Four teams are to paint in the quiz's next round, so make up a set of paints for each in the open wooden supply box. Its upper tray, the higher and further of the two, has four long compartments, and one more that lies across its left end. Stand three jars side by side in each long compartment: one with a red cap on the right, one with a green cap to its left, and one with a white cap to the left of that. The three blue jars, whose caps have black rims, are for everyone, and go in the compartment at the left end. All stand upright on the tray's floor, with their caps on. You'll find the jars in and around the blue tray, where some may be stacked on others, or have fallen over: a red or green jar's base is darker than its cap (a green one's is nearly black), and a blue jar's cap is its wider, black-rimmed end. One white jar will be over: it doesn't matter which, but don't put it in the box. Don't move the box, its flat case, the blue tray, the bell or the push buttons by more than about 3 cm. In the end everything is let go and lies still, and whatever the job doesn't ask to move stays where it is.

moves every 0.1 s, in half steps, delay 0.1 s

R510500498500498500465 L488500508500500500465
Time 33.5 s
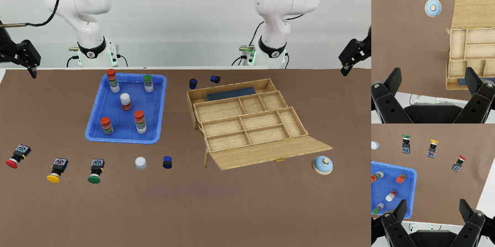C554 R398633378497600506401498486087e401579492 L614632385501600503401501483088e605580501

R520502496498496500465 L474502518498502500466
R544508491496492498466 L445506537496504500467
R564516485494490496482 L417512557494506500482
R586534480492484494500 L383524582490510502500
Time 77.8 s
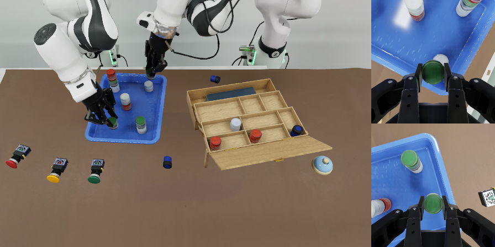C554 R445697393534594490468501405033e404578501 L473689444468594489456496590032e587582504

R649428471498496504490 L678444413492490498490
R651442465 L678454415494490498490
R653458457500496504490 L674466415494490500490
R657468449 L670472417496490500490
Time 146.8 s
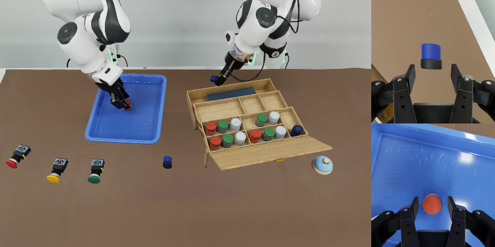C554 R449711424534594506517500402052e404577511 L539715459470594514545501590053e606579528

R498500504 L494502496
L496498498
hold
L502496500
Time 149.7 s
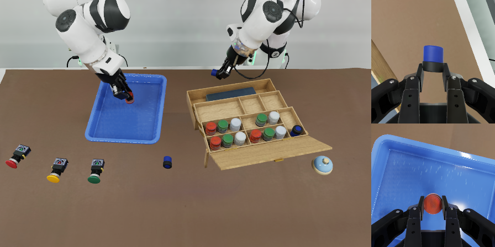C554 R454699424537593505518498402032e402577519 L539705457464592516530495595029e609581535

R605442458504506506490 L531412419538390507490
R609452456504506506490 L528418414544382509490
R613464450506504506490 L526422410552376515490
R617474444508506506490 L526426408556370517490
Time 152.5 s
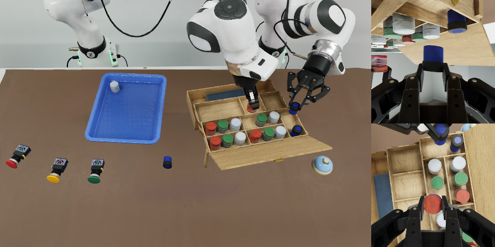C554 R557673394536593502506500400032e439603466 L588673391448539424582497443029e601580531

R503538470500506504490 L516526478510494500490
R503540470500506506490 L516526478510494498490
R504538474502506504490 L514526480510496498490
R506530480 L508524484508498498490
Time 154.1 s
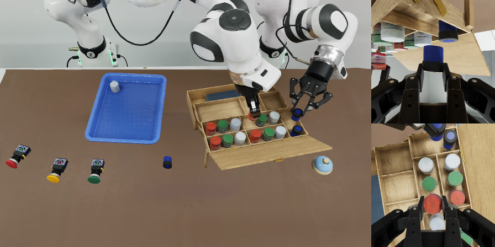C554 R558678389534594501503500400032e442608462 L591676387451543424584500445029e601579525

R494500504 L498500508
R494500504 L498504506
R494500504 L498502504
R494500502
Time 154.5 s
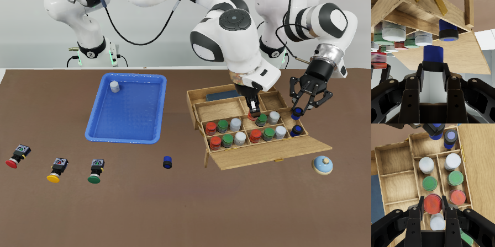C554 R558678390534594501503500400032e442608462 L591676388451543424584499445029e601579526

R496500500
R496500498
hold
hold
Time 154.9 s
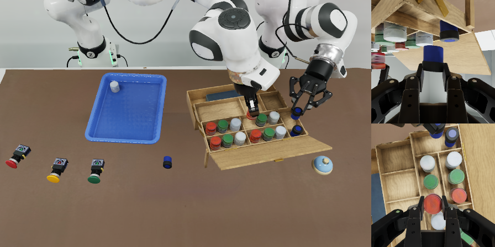C554 R557678390534594501503500400032e441607463 L591676388451543424584499445029e601579526

R504500498
R506498498
R506498498
R506498498
R504500498
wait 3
R502522500 L500520498
R502542500 L500540498
R502560500 L500560498
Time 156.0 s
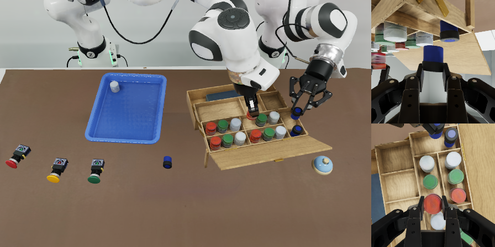C554 R557679390534594501503500400032e441607463 L591676388451543424584500445029e601579526

R502570498 L500574496
R502562496 L502570492
R504550496 L504562488
R504532494 L506542486
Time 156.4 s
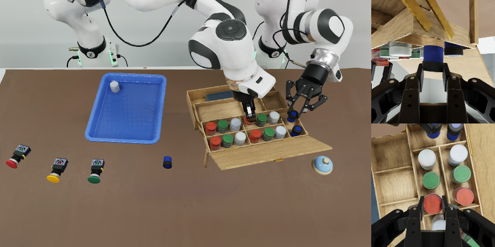C554 R557687390534594501502500400032e441608462 L590683390450543425583500444029e602579522

R504518494 L508528484
R502510494 L508516484
R502508494 L508512484
R502508494 L508510484
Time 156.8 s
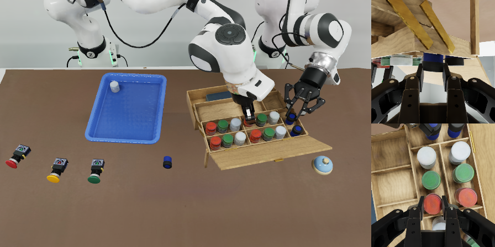C554 R557689391534594501502501400032e441609462 L590686390450544426583501444029e602579519

R502508494 L508510484
R502508494 L508512486
R502506494 L506512488
R502502496 L504508488
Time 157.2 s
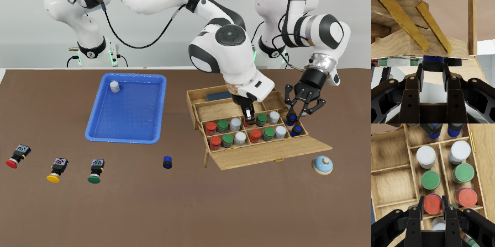C554 R557689390534594501502500400032e441609461 L590687389450543424584500445029e602579518

R502500496 L502502492
R502498496 L500498496
R502498496
R502498496
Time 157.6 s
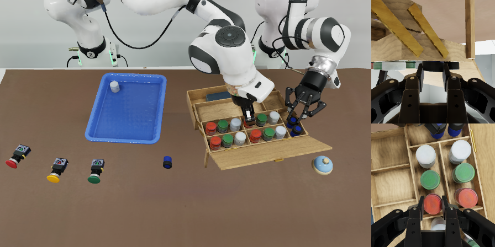C554 R557690390534594501503500400032e441609461 L591688387450542424584500445029e603579515

R502498498 L500498504
L500498504
L500498504
L500498504
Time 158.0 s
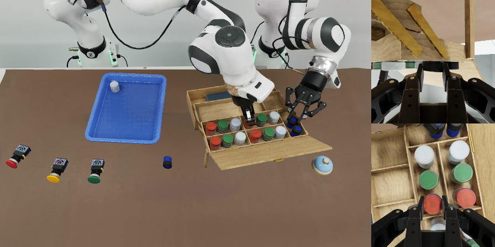C554 R557690389534594501503500400032e442609461 L591688387450542424584500445029e603579515

L498498504
L498498504
L498498504
R502500504500500500514 L498498504500500500514
R502500504500500500509 L498498504500500500512
R502500502500500500509 L498498504500500500512
L498498504
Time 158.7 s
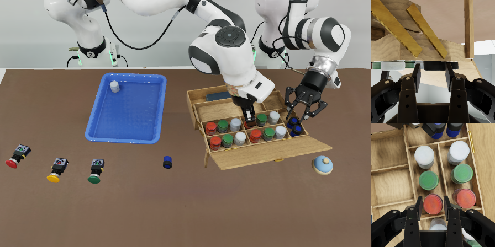C554 R558690390534594501503500400041e442609461 L591688387450542424584500445040e603579515

L498498504
L498498504
L498498504
L498498504
L500498504
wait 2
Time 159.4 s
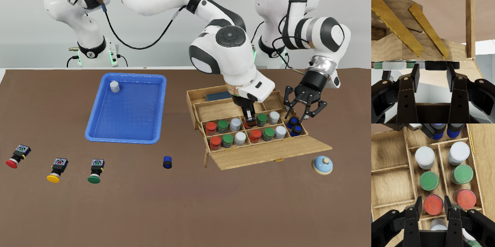C554 R558690390534594501503500400041e442609461 L591688388450542424583500445041e603579516

hold
R498486500 L500490500
R498470500 L500482500
R492438498502506502500 L502458498
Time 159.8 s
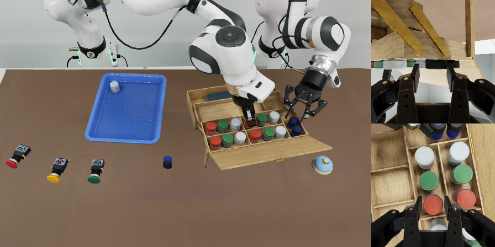C554 R558689389535594501503500400041e442609461 L591687388451542424584499445041e602579517

R484410498504512506500 L502440498
R442398483512536512512 L508414490502500502512
R403396468518556518512 L512394484502502500512
R365432452522576524511 L520384472502502500511
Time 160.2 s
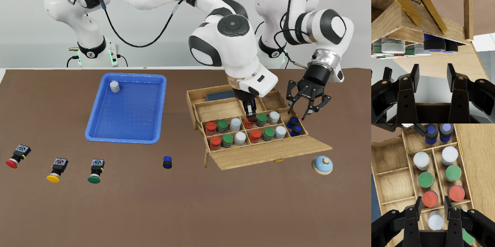C554 R555679387532595501495503400046e441608462 L591679388451542423584499446048e602579523

R343468445526586526500 L527382464
R339510445529596529500 L541392463
R341536449531602529500 L553402463
R349556451533606529500 L578434477
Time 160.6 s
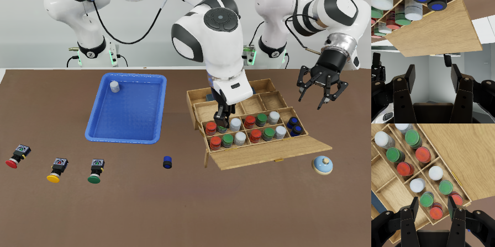C554 R532675377517598501454509412053e438606462 L595661384450541423584499445053e601580532

R359566453534608527500 L598462492
R369580454534606525500 L608500510
R377590450532604525500 L610526526506502502500
R393592452528592520500 L599542532506502502500
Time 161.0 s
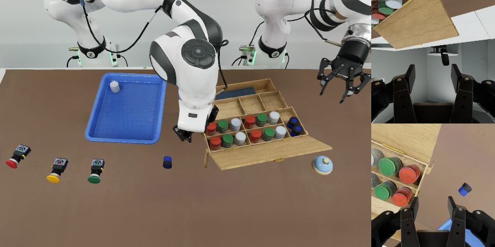C554 R511683370504600509418509444053e435607458 L606654383452541422584498446053e602581534

R407590456526582518500 L587556536506504500500
R431578465520564512500 L571562529506506498500
R447566471516552508500 L560562523506506496500
R468544481512538504500 L544554513508506496500
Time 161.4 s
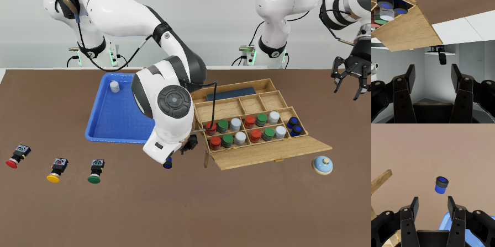C554 R493700363497598521401500485053e434617450 L621658389452539422585500448053e603581534

R482526490508528500500 L534546507508506496500
R494508496506518498500 L522536502506506496500
R502496500504512496500 L518528500506506496500
R504492502504510496500 L514524498506506498500
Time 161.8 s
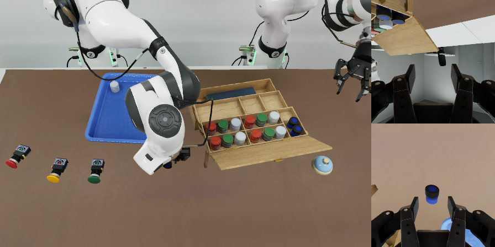C554 R489705361497597524400498495053e434621447 L624661391452540422585500448053e604580532

R504490502504510496500 L514522498506506498500
R504492502504510496500 L514522498506506498500
R504494502504508496500 L514522498506506498500
R502496500502506496500 L514520496504504498500
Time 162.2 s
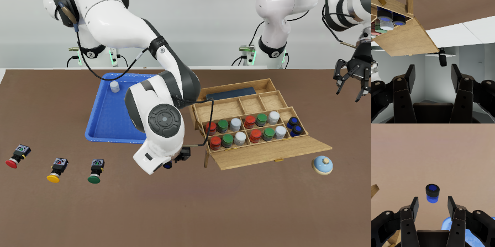C554 R489705361497597524400498497053e434621447 L624662391452540422585499447053e604580532

L512512492
L506506490
L502500492
L498498496
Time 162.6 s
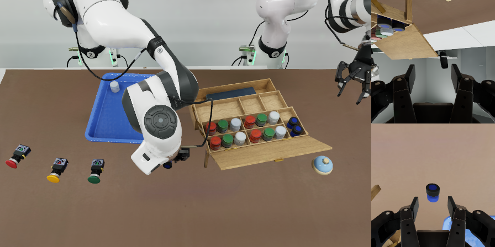C554 R489704361499597525400500500053e433621447 L626665391451542424584500446053e604580529

R504502502 L496496500
L496496502
L496498504
L498498504
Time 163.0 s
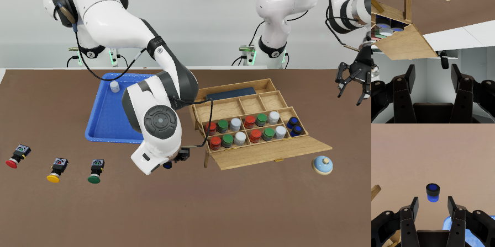C554 R489704361500597525400500500053e433621447 L626665390450542424584500445053e605579528

L500498504
L500496504
L500496504
L498498504
L498498504
R498522500 L498496504
R498542500 L498496504
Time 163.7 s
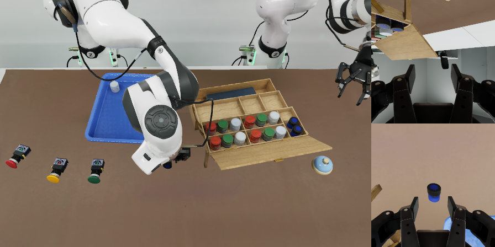C554 R490704361500597525400500500053e434621447 L626665390450542424584500445053e605579528

R496558502 L498498504
R496566504 L498498504
R496554504 L498500504
R496538504
